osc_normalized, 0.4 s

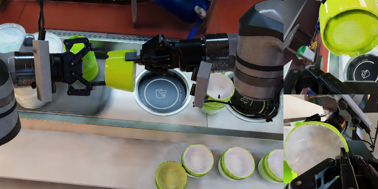R 406 28 501, -4 99 -14, 0 14 99, 5. L 431 103 424, 33 -90 -30, -71 -3 -70, 88. Camera 57 -27 961, 48 4 -88, 8 -100 0

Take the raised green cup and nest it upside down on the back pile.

[-0.001, -0.001, 0.006, 0.002, -0.004, 0.001, 0.99, -0.050, -0.102, 0.054, 0.000, 0.000, 0.000, -1.00]
